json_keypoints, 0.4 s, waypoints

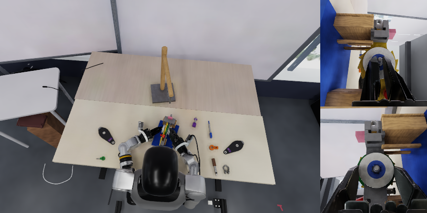R 288 -45 85, 82 57 -3, -4 0 -100, 50. L 303 11 85, 57 -82 -2, 4 0 100, 7. Camera -91 8 1041, 49 1 -87, 7 -100 2
{"right": {"points": [189.0, -112.6, 88.4, 289.0, -44.6, 119.6, 286.5, -44.5, 50.1]}, "left": {"points": [235.3, 110.3, 87.2, 303.8, 11.5, 98.2, 302.8, 11.5, 71.1]}}

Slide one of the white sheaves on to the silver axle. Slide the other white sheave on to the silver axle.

{"right": {"points": [188.7, -112.3, 88.4, 289.0, -44.2, 127.1, 286.0, -44.2, 42.6]}, "left": {"points": [235.2, 109.7, 87.3, 303.9, 10.9, 104.1, 302.5, 10.9, 65.4]}}
